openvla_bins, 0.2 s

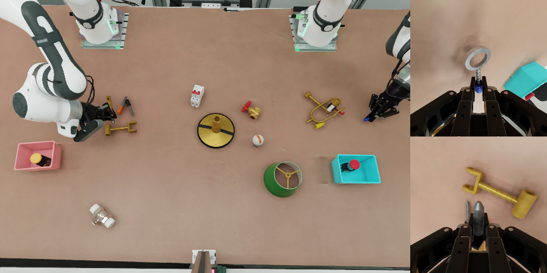R -375 -79 1037, 41 4 91, -79 50 34, 15. L 701 -79 1087, -45 74 50, 21 63 -75, 14. Camera 1027, 0 -34 -94

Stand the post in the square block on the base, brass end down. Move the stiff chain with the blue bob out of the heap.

128 127 126 128 128 128 0 128 128 128 128 128 128 0
